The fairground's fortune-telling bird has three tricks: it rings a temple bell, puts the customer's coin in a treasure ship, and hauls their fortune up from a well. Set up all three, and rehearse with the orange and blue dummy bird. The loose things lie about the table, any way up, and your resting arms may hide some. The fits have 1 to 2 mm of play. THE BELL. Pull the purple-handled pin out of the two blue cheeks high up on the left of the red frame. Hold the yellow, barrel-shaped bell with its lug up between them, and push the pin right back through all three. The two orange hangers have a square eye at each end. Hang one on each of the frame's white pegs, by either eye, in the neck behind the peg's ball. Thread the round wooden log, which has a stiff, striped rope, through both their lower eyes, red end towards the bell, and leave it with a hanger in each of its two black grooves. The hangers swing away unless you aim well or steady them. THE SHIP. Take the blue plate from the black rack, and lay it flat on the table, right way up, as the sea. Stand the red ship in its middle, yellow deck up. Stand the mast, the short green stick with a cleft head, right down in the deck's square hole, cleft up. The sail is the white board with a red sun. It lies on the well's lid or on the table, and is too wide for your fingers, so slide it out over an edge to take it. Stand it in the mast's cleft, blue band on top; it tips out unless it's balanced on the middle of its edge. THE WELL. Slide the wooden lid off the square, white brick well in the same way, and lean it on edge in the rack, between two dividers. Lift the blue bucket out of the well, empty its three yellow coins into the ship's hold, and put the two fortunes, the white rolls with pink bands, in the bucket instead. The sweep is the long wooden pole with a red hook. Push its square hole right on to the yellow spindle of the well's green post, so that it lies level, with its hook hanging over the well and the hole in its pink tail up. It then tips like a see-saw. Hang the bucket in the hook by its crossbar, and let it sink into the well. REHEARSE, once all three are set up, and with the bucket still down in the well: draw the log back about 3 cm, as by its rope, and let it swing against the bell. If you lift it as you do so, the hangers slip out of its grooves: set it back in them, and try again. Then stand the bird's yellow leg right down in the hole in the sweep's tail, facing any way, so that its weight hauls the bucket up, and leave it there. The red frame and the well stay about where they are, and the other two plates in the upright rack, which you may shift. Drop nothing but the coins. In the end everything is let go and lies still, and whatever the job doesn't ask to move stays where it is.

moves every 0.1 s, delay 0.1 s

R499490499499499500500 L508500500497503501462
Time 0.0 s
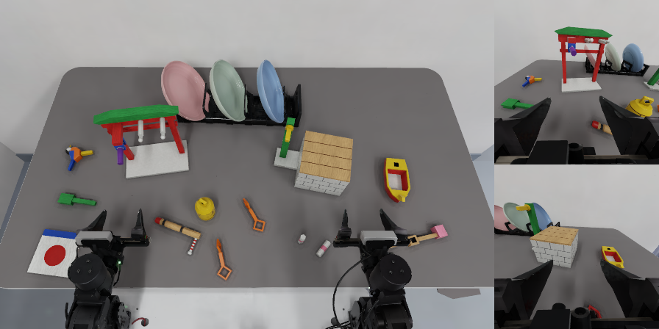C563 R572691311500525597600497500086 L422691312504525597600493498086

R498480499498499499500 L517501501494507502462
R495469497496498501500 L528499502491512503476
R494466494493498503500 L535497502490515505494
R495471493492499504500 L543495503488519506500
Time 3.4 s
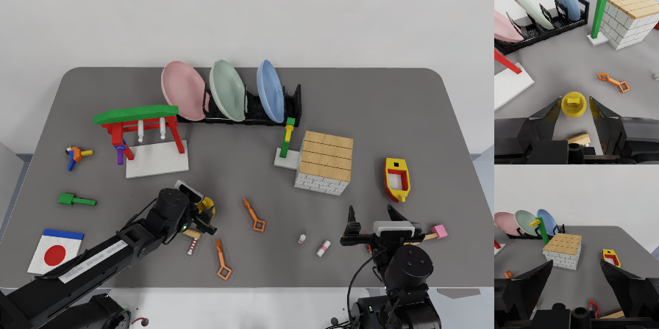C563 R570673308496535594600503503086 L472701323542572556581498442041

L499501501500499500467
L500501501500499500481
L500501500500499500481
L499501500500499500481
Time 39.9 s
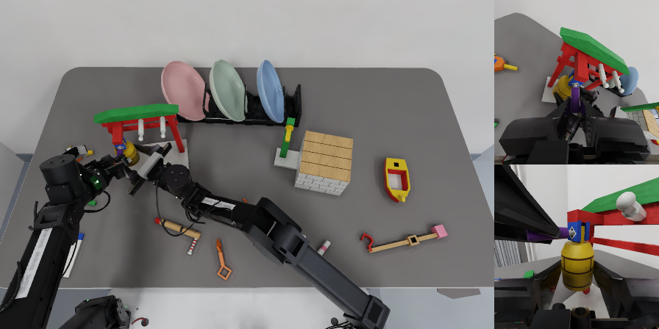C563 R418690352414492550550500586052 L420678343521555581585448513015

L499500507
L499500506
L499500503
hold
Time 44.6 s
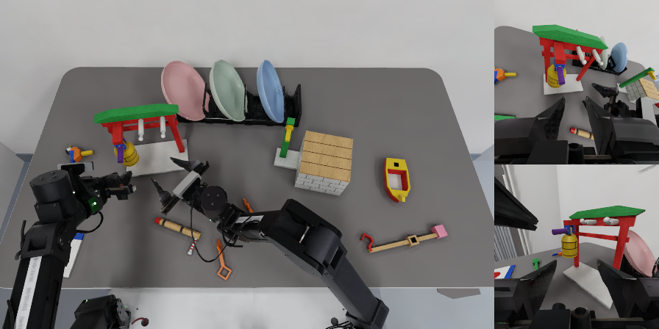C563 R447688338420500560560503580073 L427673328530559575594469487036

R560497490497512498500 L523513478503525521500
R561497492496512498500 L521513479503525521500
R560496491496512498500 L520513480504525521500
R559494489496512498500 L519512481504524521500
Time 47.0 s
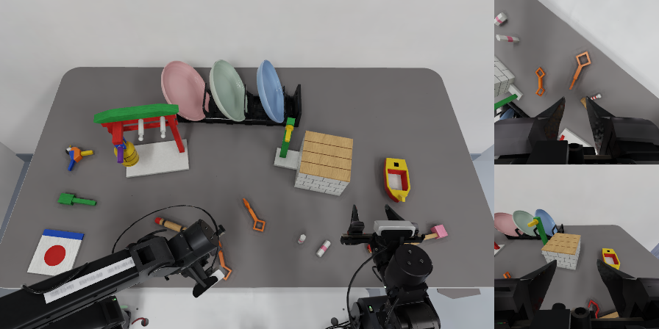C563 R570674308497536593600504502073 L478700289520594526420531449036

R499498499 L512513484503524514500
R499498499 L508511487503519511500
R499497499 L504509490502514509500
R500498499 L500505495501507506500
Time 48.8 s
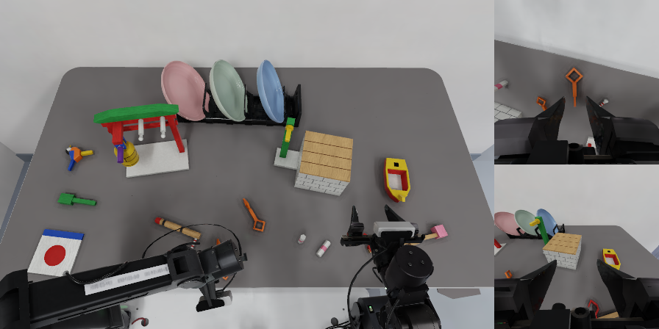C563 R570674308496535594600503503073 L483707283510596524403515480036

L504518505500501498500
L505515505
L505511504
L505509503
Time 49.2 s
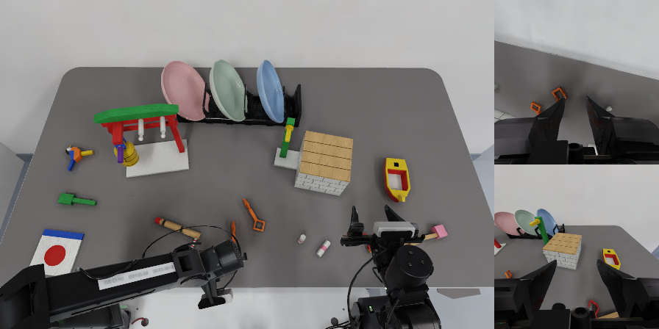C563 R570674308496535594600503503073 L484713285511596524403516480036

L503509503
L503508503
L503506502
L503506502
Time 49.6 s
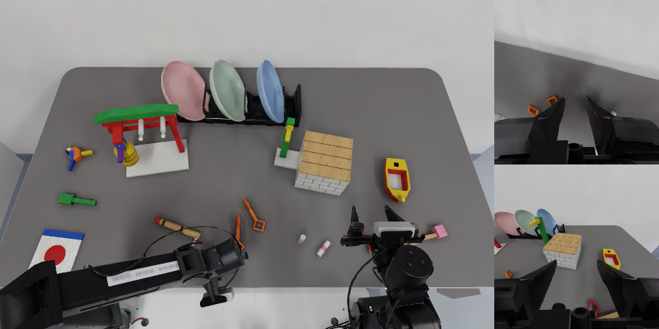C563 R570674308496535594600503503073 L484716285511596524403516480036

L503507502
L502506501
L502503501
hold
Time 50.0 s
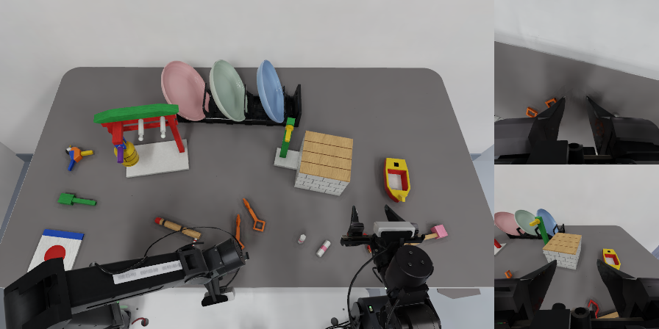C563 R570674308496535594600503503073 L485718286511596524403516481036

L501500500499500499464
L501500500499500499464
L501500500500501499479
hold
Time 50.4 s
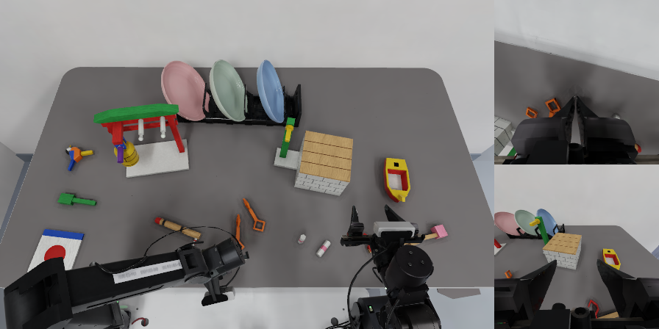C563 R570674308496535594600503503073 L485719286512596524403517480001

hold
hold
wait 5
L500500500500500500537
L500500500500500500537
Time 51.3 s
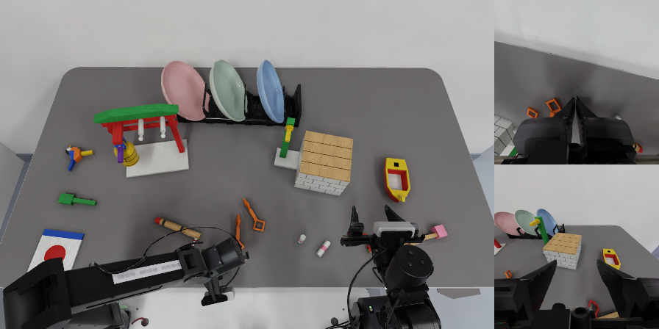C563 R570674308496535594600503503073 L485719286513596524403518481005

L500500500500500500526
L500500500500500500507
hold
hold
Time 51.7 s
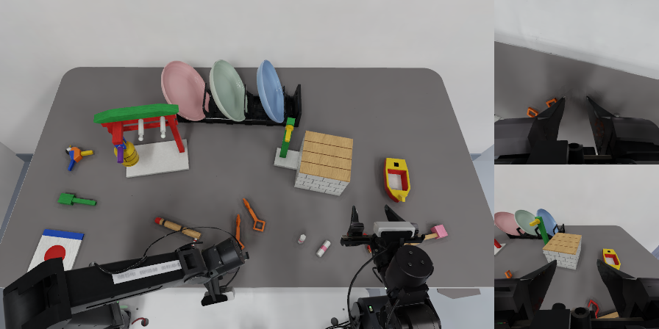C563 R570674308496535594600503503073 L485719286513596524403517481036

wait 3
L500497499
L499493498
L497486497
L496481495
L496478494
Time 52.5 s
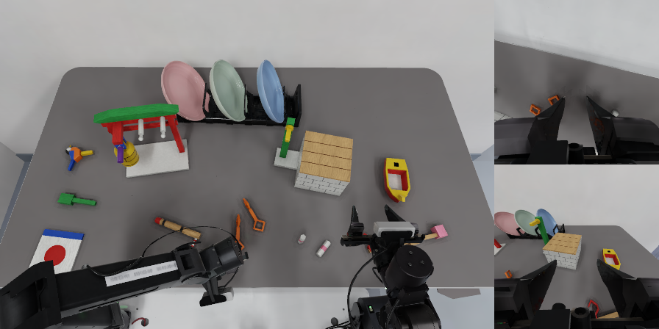C563 R570674308496535594600503503073 L485715285513596524403518482036

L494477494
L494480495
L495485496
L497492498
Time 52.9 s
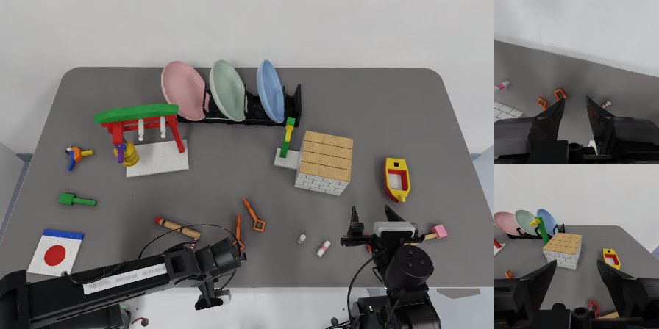C563 R570674308496535594600503503073 L484707283514596524403518482036

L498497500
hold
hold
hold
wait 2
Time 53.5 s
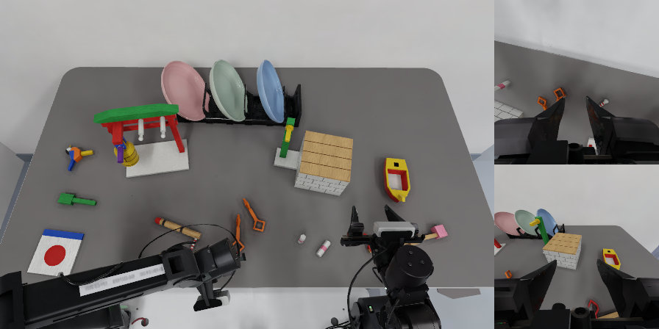C563 R570674308496535594600503503073 L483706283513596524403518482036

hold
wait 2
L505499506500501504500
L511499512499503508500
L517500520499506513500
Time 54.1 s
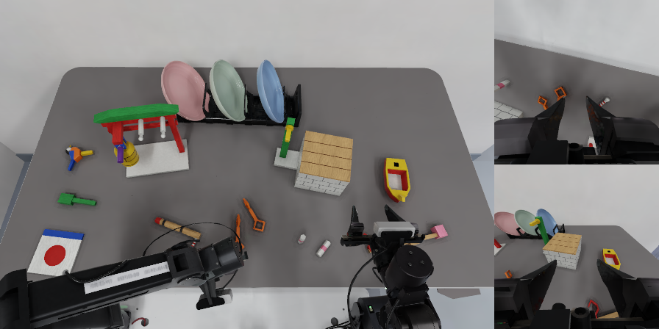C563 R570674308496535594600503503073 L485705284510597524403515482036

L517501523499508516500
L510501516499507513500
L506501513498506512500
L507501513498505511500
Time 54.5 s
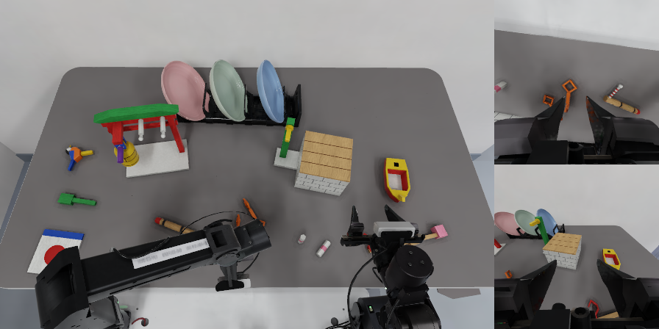C563 R570674308496535594600503503073 L492705292497597522401499489036

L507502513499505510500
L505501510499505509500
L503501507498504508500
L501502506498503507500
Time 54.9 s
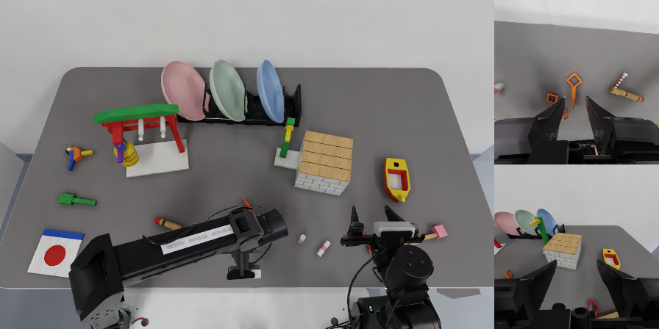C563 R570674308496535594600503503073 L496705297488597521401489494036

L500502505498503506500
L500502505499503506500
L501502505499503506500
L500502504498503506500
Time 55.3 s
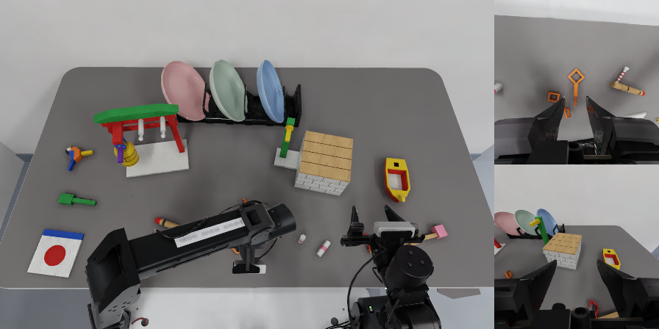C563 R570674308496535594600503503073 L498705299483596521401484497036

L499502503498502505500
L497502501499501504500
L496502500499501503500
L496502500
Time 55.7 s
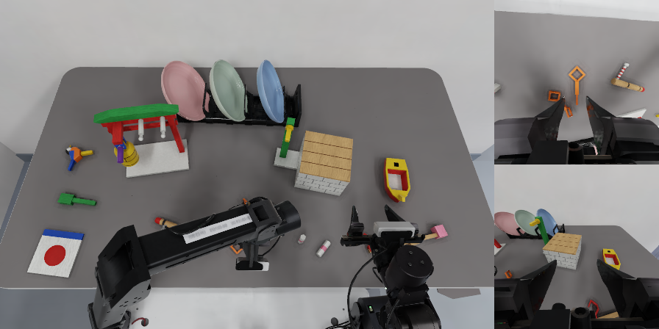C563 R570674308496535594600503503073 L499705301480596520402480498036

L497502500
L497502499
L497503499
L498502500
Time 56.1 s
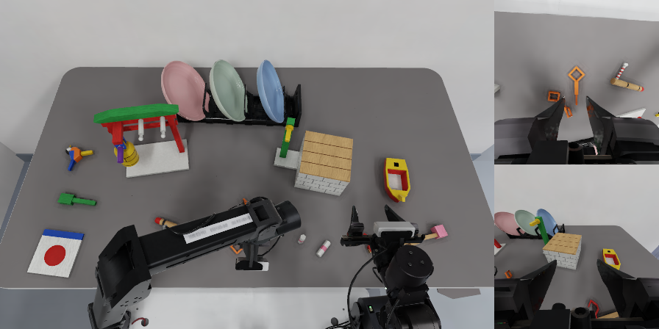C563 R570674308496535594600503503073 L499705300480596520402480498036

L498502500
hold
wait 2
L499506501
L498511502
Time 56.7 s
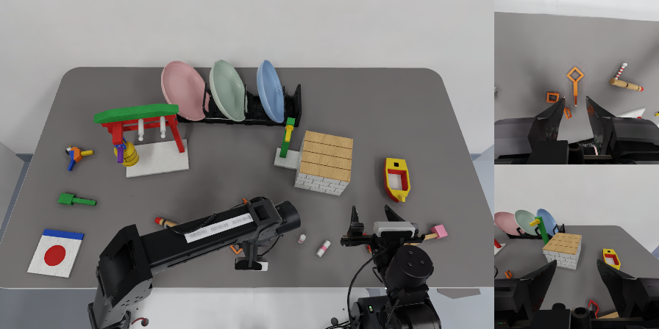C563 R570674308496535594600503503073 L498706300479596519402478499036

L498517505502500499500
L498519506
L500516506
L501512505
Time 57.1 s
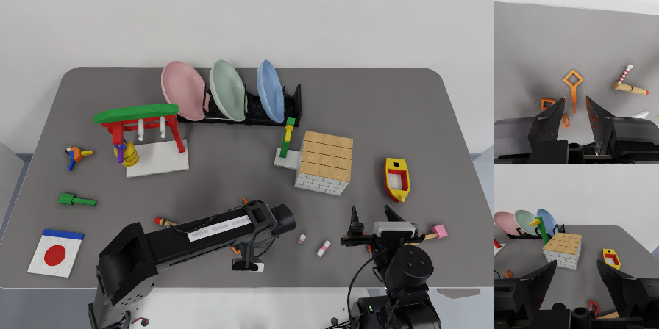C563 R570674308496535594600503503073 L496712301478596520402478499036

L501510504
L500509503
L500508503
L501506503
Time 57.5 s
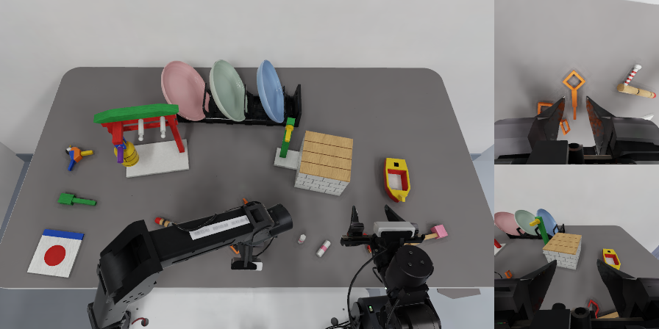C563 R570674308496535594600503503073 L496716302479596520402479499036

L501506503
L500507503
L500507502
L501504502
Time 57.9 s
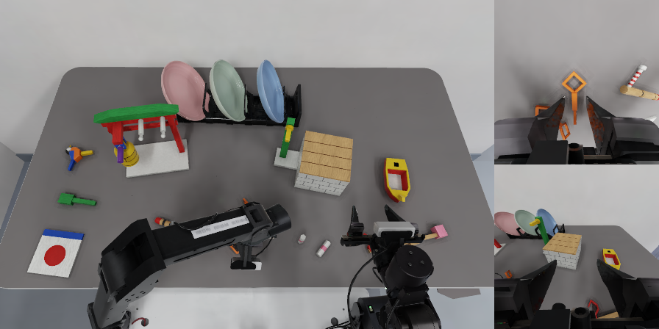C563 R570674308496535594600503503073 L495718303479596520402479499036

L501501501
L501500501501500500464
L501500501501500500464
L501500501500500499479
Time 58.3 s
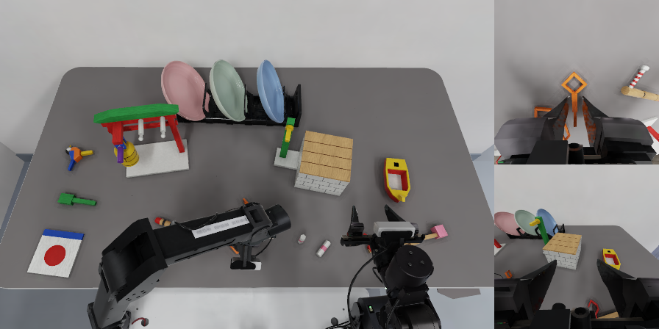C563 R570674308496535594600503503073 L495719303479596520402479499015

L501500501500500499492
L501500501501500499492
L501500501501500500492
hold
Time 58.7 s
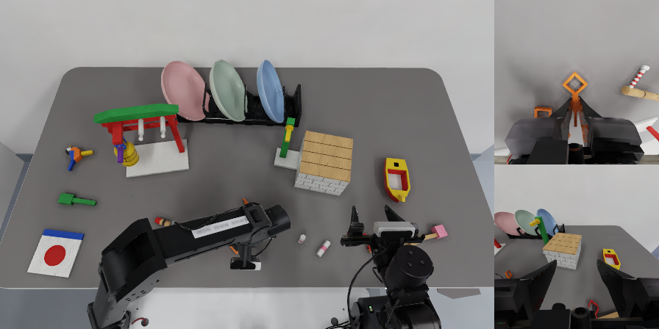C563 R570674308496535594600503503073 L495719303479596521402479499008

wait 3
L500494500
L500487500
L497481500500496497492
L495477500501494495492
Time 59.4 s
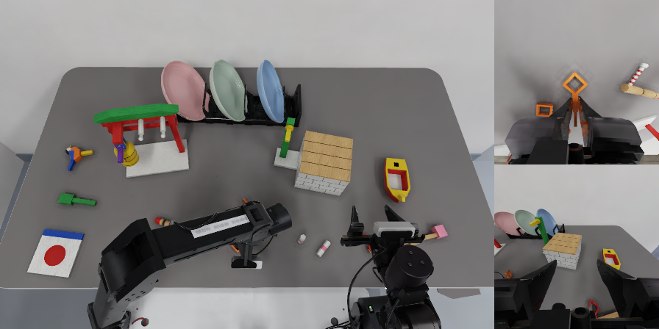C563 R570674308496535594600503503073 L496716304480596522402480498008

L492478502502488491492
L490482502503484488492
L490485504505480484492
L491488506506478480492
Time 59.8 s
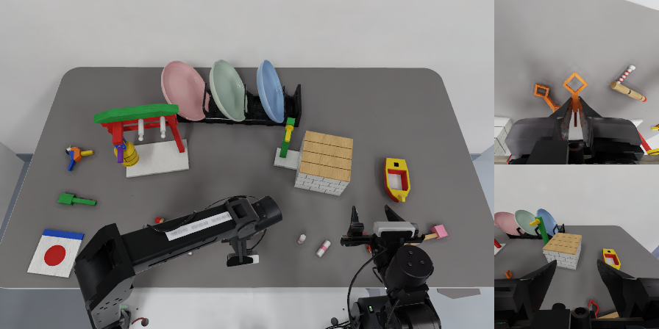C563 R570674308496535594600503503073 L492709305488596524402492482009

L491490507506476479492
L492490509506476478492
L493489510507476478492
L493488511507476477492
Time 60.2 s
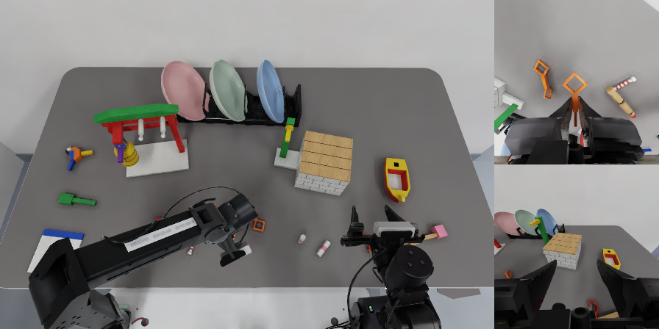C563 R570674308496535594600503503073 L487705308503595532413518454009

L493488512508476477492
L493487514509476477492
L492486516509476477492
L490485517509476477492
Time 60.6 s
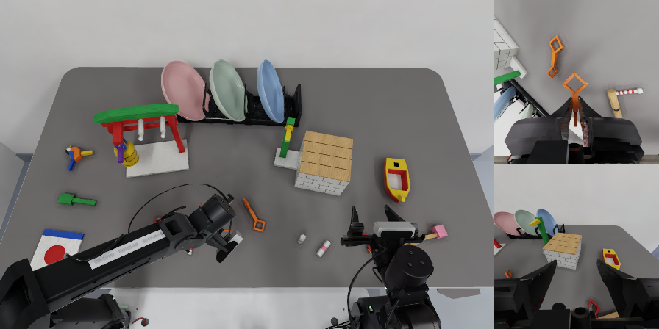C563 R570674308496535594600503503073 L481701312515588544438543435009

L490484517509476477492
L489483517509476476492
L488482518509477475492
L488482519509477475492
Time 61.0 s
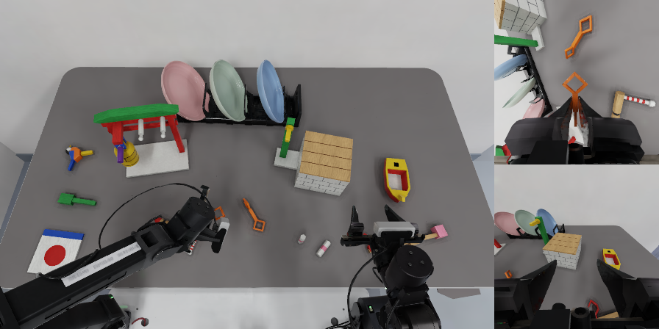C563 R570674308496535594600503503073 L475697317521578559473563427009

L488481519509478474492
L487480518510478474492
L486480518510479473492
L485480519510479472492
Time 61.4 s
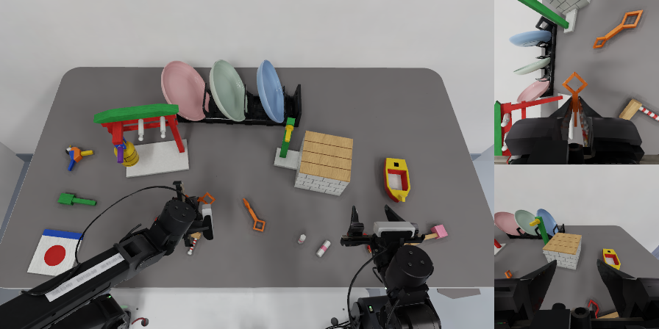C563 R570674308496535594600503503073 L468693323523565573513572432009

L485480520510480472492
L485479520510480472492
L484478520511481471492
L483478520512481471492
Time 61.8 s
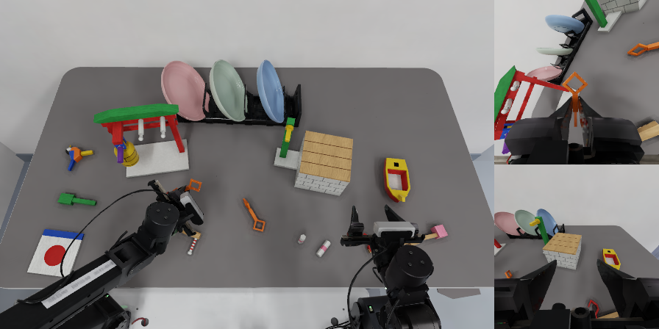C563 R570674308496535594600503503073 L460689329520550584551568448009

L482477520513482471492
L481477520514482471492
L479477520514482471492
L478477519515483471492
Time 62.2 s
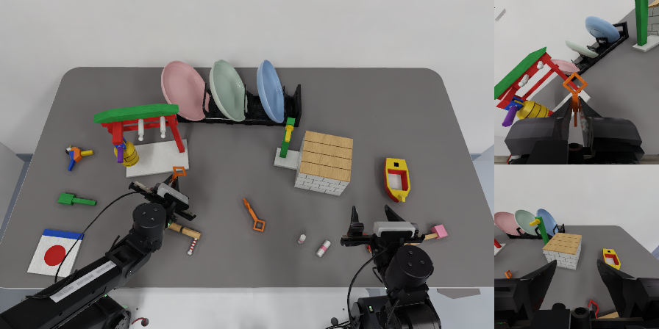C563 R570674308496535594600503503073 L452685335512533594580552472009

L477477517516483471492
L476478516516484471492
L476479515516485473492
L476480513516486474492
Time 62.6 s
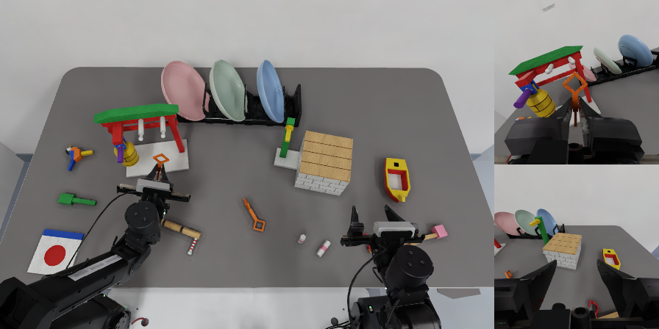C563 R570674308496535594600503503073 L442682341498516599596526497009

L480482512514489479492
L484484511512492484492
L490487510509496490492
L495489509506498494492
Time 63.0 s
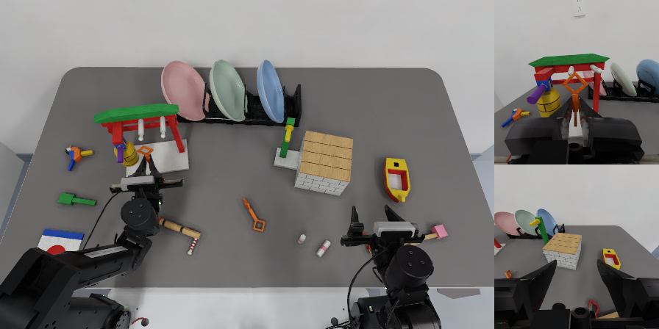C563 R570674308496535594600503503073 L435680346487505599599504512009

L498491505504500497492
L500492501503501498492
L501493500503500499492
L501493499503500499492
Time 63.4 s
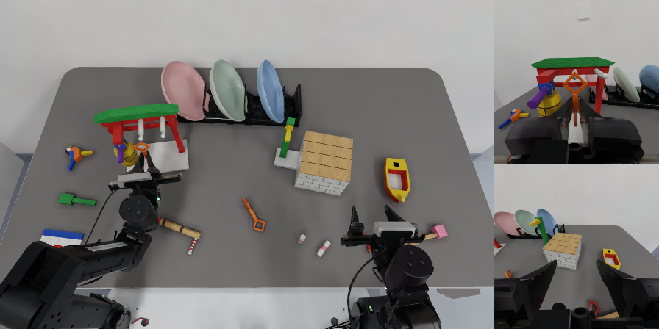C563 R570674308496535594600503503073 L434679347486503599599501514009

L500493499503500499492
L500493499503500499492
L500495500
L499498500
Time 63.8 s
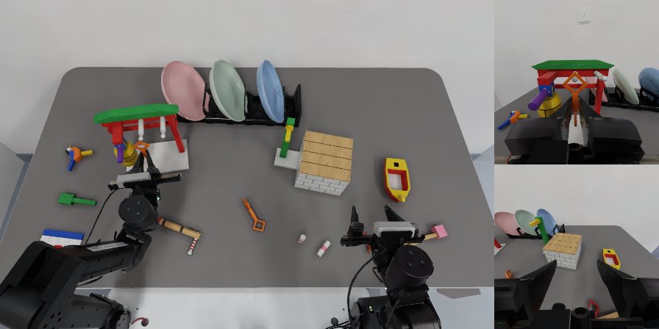C563 R570674308496535594600503503073 L434678347486501599599500514009

hold
hold
hold
hold
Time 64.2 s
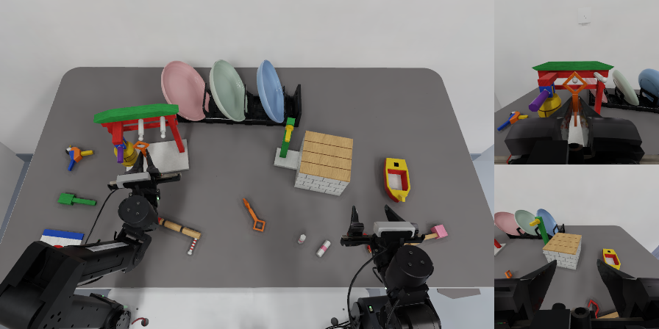C563 R570674308496535594600503503073 L434677347486500599599500514009

L500500503
L500500506
L499500511500499500492
L499500514
L500500510
